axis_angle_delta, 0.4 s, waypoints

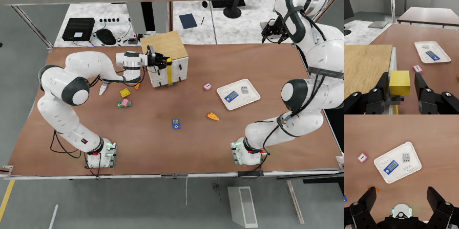R 501 -577 484, -3 0 -100, -10 -100 0, 88. L 531 23 312, 26 -90 -34, -96 -28 0, 45. Camera -274 -8 1192, 41 1 -91, -1 -100 -2

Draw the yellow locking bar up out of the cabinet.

left position: 0.1 0.0 -0.1; rotation: -0.35 -0.06 0.93 0.1; gripper: 3.4
